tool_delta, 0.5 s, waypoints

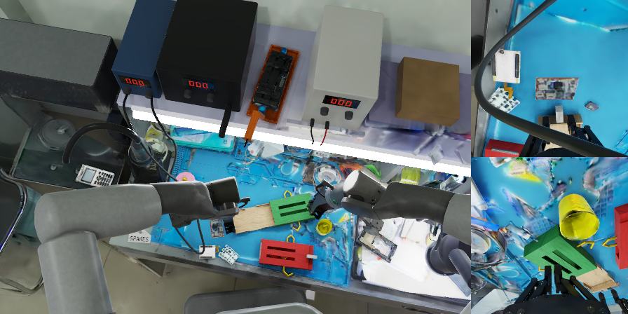R 204 1051 276, -27 95 12, -46 -1 -89, 4. L -19 1078 236, 4 100 -2, -20 3 98, 24. Camera 1163, 0 93 37, 100 0 0

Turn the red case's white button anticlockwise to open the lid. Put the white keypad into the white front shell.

R512543473510504569536 L503487467524487436535
